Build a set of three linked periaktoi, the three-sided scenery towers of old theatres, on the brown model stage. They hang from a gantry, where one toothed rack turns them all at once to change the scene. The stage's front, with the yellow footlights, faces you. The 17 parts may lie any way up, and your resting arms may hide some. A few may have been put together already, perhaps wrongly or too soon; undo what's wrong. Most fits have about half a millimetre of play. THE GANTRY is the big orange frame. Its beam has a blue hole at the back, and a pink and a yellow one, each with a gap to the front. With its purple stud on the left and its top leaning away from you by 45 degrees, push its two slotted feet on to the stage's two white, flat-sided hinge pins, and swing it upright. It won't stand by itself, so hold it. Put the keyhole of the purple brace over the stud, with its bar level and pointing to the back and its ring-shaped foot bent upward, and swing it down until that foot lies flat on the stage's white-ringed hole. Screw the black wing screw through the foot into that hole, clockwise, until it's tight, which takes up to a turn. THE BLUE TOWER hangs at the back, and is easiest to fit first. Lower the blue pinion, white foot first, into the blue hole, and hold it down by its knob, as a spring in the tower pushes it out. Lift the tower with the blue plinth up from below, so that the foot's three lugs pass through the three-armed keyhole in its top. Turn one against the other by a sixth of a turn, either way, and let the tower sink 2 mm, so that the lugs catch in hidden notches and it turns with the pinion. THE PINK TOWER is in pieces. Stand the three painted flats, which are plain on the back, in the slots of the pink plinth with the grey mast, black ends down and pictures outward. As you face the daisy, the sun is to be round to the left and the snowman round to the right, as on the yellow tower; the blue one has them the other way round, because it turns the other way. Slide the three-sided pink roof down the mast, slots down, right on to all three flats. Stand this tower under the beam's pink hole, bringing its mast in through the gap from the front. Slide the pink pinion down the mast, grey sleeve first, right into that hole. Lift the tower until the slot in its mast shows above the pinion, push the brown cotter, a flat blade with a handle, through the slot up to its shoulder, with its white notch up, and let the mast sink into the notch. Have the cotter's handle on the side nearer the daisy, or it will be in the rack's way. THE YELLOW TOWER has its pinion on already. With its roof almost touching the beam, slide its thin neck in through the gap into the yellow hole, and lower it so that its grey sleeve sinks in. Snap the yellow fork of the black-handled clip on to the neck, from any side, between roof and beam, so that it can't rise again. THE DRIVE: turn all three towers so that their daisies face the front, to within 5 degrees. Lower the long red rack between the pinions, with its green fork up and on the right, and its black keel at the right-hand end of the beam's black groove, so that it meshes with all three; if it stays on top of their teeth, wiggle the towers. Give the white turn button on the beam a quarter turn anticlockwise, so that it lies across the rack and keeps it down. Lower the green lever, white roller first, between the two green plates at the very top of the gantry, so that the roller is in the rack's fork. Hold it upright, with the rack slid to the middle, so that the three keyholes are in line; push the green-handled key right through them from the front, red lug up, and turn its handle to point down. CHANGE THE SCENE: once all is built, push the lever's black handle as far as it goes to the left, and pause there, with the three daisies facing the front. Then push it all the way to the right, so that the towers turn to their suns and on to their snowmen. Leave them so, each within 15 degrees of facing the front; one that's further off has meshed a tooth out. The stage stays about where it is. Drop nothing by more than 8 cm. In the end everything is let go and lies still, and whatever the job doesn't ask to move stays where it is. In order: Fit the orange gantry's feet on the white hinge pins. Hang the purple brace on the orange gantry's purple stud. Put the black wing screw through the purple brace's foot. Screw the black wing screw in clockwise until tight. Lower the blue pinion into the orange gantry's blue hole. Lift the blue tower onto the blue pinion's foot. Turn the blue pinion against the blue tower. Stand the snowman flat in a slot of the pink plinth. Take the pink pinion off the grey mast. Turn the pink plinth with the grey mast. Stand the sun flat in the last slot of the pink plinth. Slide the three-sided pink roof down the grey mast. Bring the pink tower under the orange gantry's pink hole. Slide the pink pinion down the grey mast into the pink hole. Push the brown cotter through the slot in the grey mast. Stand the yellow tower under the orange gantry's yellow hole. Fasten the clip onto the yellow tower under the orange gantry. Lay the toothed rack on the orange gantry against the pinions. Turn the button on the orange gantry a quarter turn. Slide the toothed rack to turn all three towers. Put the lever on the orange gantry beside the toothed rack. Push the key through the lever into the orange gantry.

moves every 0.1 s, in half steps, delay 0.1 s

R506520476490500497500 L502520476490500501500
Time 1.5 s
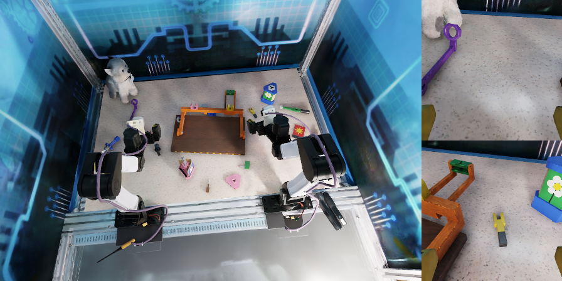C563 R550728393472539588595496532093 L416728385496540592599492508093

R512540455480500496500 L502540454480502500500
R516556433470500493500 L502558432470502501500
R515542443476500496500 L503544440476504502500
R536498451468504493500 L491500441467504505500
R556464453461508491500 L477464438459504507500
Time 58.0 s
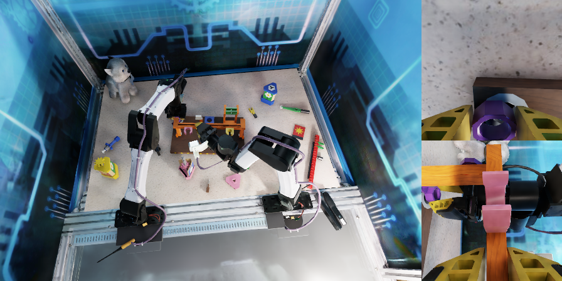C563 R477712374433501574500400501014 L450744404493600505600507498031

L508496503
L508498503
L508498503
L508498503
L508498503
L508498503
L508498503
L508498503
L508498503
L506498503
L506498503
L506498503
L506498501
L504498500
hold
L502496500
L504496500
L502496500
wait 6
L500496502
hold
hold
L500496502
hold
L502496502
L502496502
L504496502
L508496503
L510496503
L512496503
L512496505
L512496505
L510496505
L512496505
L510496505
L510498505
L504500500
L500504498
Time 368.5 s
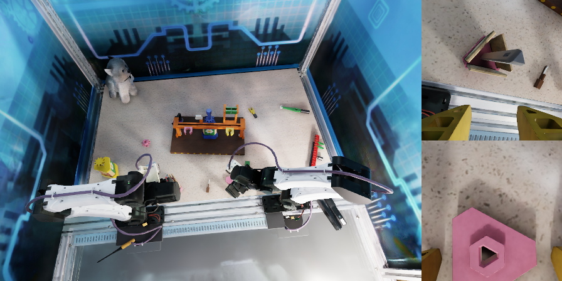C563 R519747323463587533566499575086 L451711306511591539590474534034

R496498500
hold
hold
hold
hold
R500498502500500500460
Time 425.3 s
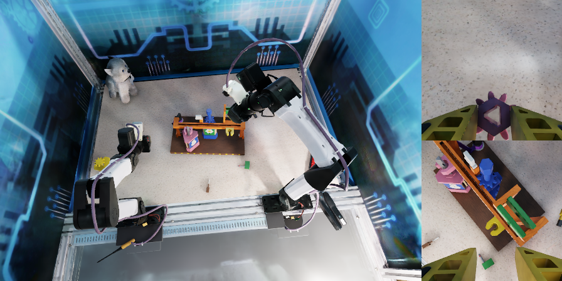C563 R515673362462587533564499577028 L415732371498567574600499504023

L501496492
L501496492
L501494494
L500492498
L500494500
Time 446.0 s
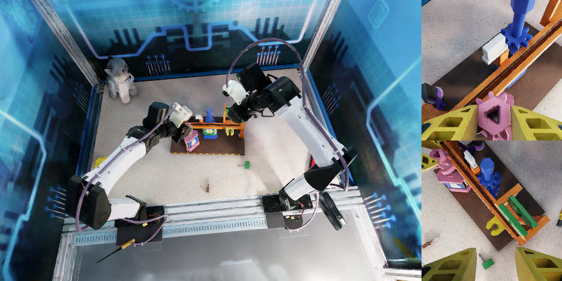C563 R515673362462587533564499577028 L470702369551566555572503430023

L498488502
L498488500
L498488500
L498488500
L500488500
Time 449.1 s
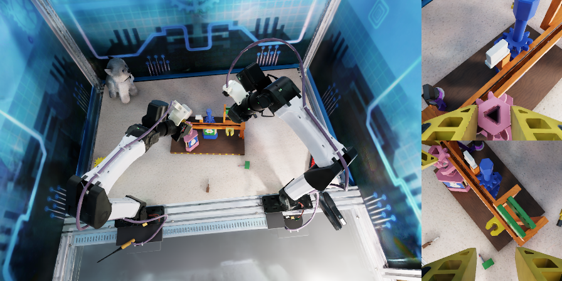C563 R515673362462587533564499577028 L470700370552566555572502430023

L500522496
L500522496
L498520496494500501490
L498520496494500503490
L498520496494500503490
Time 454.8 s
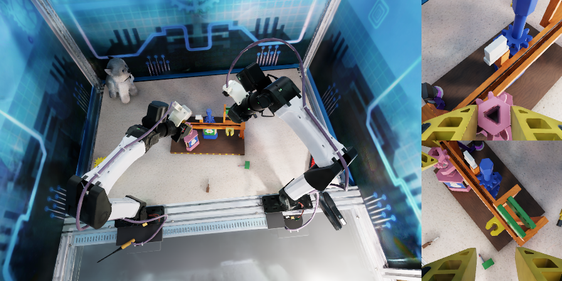C563 R515673362462587533564499577028 L470701369552566554571502430023

L500502498
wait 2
L500502498
L500504500
L500506500
L500508500
L500512498
L500512500
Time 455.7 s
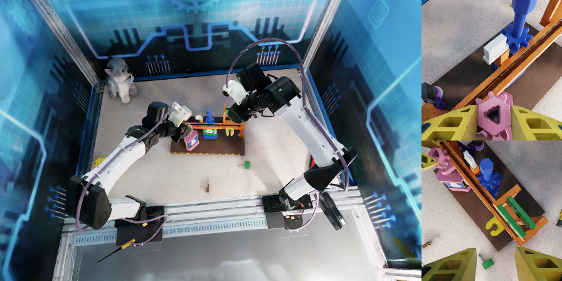C563 R515673362462587533564499577028 L470702369552566554571502430023

L500510500
L500506500
L500504500
L500504500
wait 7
L500506500
L500510500
L500514500
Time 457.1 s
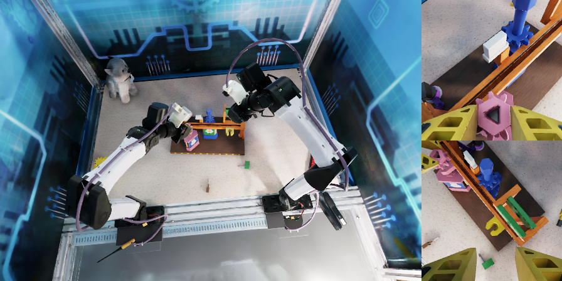C563 R515673362462587533564499577028 L470703369552566555571502430023

L500514500
L500516500
L500514502
L500510502
L500506502
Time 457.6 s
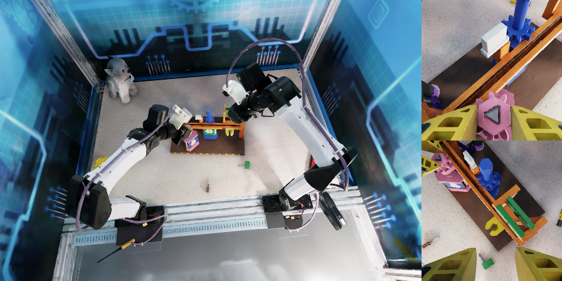C563 R515673362462587533564499577028 L470705369552566554571502430023

hold
hold
L500502502500498500525
L500502502500498500525
L500500502500498500520
L504494504
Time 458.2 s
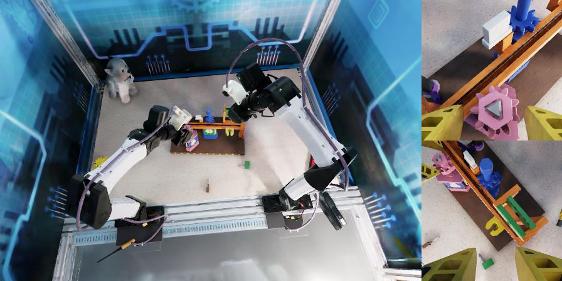C563 R515673362462587533564499577028 L468708368550569553572501431047

L509470515511500493500
L511462517513500491500
L502458502509502493500
L491454485504504494500
L482450472500504496500
L475450462498504498500
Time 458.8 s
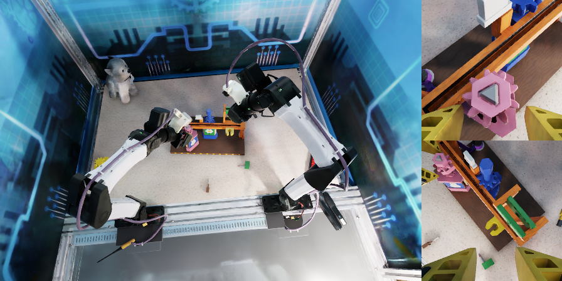C563 R515673362462587533564499577028 L467710365548572550572500431047

L467440469494492496500
L462432477492480495500
L484436475487474491500
L505448470483468491500
L523486462474464494485
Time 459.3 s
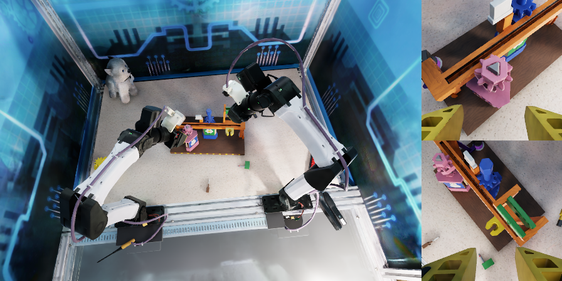C563 R515673362462587533564499577028 L463702361545573551578496437047

L538512455470462497485
L540532455470458499491
L537544461472456504500
L524538474478460504500
L518544471483460507500
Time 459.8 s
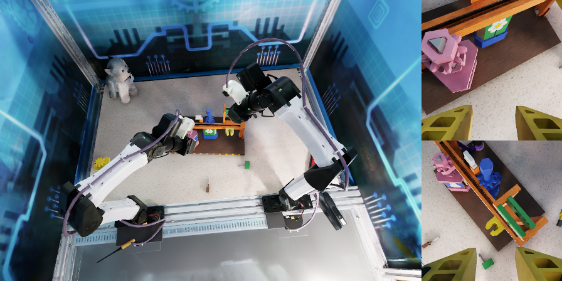C563 R515673362462587533564499577028 L473707351538582543587485452032

L519548467487458509500
L523554460487462511500
L518564455489460513500
L512564453495456514500
L508560453499456514500
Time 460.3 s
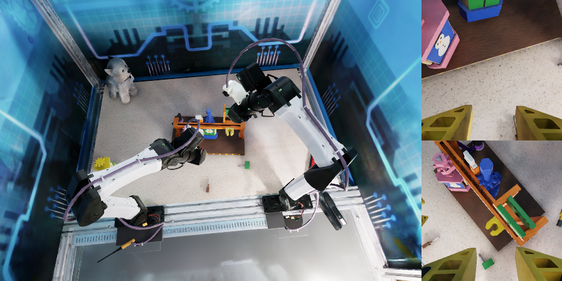C563 R515673362462587533564499577028 L481716342527587542594486469032

L506554450505456510500
L502552450511456509500
L498550450515458509500
L498546450519466508500
L494544449523474508500
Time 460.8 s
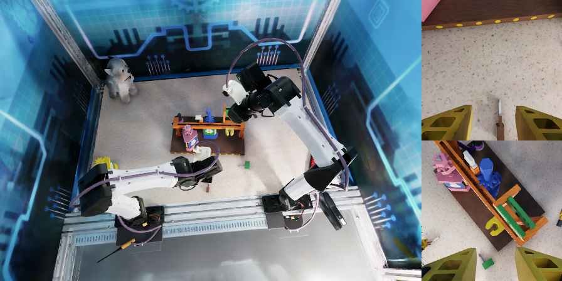C563 R515673362462587533564499577028 L487726328515587546599491485032

L494542447525480508500
L493532463522484506500
L490528471520488506500
L484522477519494508500
L484522477517498509500
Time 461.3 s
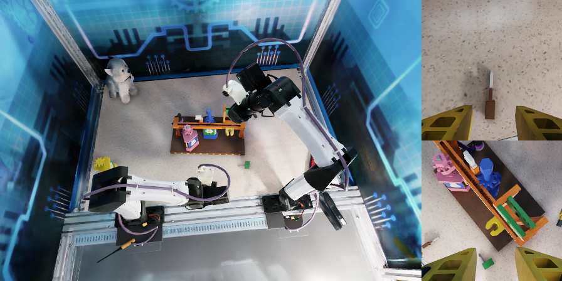C563 R515673362462587533564499577028 L489734316510584554599495490032

L486522477515502509500
L485518487515500509500
L485514493513500509500
L484512497513498507500
L484510497513498507500
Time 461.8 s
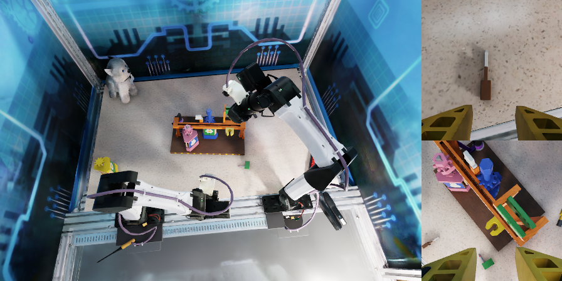C563 R515673362462587533564499577028 L490737309510582557599497487032

L482510496515500507500
L482510496515500507500
L482510496515500507500
L484506503513500507500
L483504509511498507500
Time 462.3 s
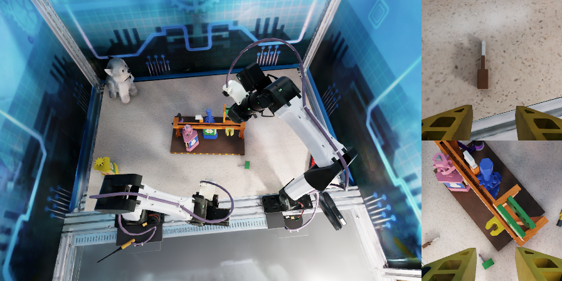C563 R515673362462587533564499577028 L490738306511580559599497485032

L483502513511498507500
L481502512511498507500
L481502512511498507500
L481502512509498507500
L485502509507500507500
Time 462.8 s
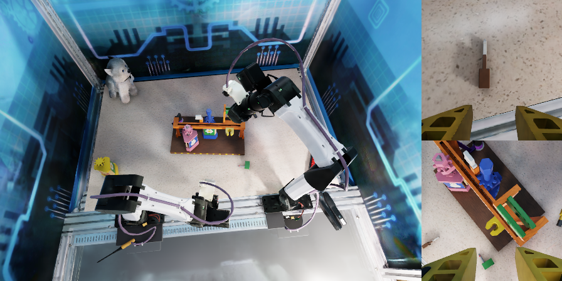C563 R515673362462587533564499577028 L489739306511579561599498486032

L489500507505500506500
L492500503504500504500
L492500501
L492500501
L492500501
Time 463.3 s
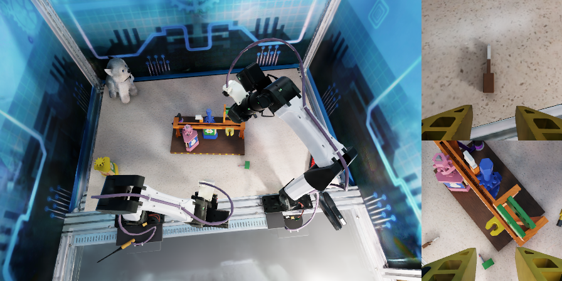C563 R515673362462587533564499577028 L488739307510577563599499486032

L494500499
hold
hold
hold
hold
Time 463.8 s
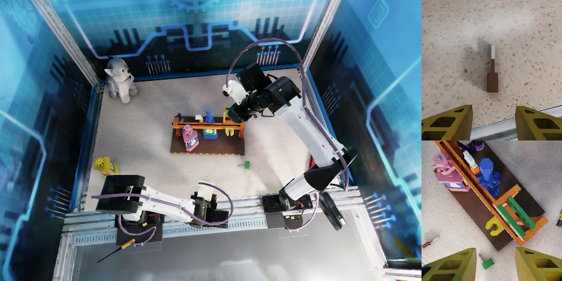C563 R515673362462587533564499577028 L487739307508577563599501486032

hold
L515506509501502494500
L531514519503504486500
L530524525503504486500
L530528529505504488500
L526520524505502490500
L520516522503502494500
L518514520503500494500
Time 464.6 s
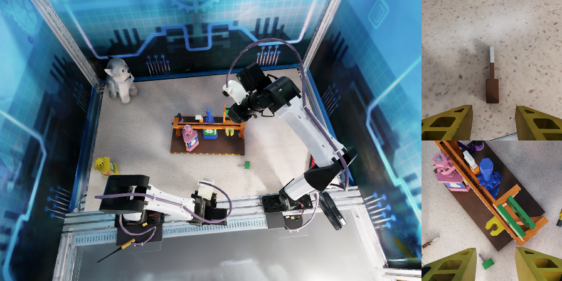C563 R515673362462587533564499577028 L488743310511576564599499485032

L512514521
L508516519502500498500
L509512517
L511512517
L510514519502498498500
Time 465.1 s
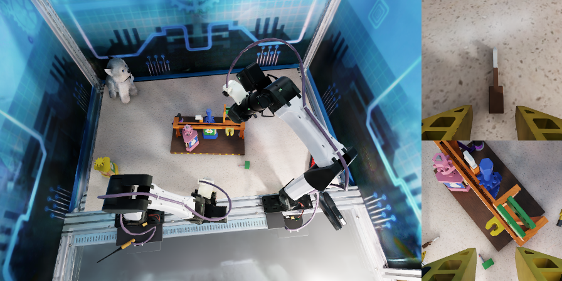C563 R515673362462587533564499577028 L487746312510576565599500485032

L510514519
L513508515
L515504511
L515504509
L515504509
